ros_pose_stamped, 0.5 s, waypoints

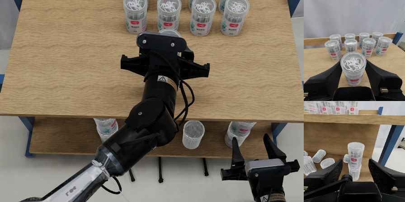R 297 -216 192, 98 6 -19, 6 -100 1, 65. L 446 -33 367, 92 -16 -36, -17 -99 0, 50. Camera 5 20 989, 45 -2 -89, -5 -100 0
right_pose: {position: {x: 0.2973, y: -0.2161, z: 0.1918}, orientation: {x: -0.771, y: -0.030, z: -0.637, w: 0.015}}
right_gripper: {position: 0.0646}
left_pose: {position: {x: 0.4463, y: -0.0334, z: 0.3669}, orientation: {x: 0.822, y: -0.068, z: 0.563, w: 0.049}}
left_gripper: {position: 0.0504}

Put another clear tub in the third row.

right_pose: {position: {x: 0.2998, y: -0.2169, z: 0.1928}, orientation: {x: -0.768, y: -0.020, z: -0.640, w: 0.013}}
right_gripper: {position: 0.0653}
left_pose: {position: {x: 0.4481, y: -0.0301, z: 0.3719}, orientation: {x: 0.818, y: -0.057, z: 0.571, w: 0.042}}
left_gripper: {position: 0.0099}
